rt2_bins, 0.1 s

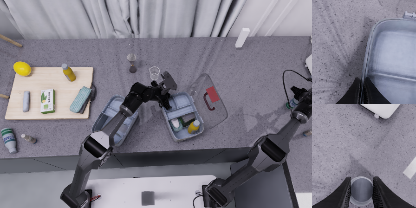R 389 -719 116, 43 -48 -76, -74 -67 0, 24. L 417 -108 89, 27 -53 -80, -89 -45 0, 5. Camera -1 0 1013, 38 -5 -92, -4 -100 4

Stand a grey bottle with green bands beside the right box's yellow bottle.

0 127 137 141 133 124 125 255 128 128 128 128 128 128 255
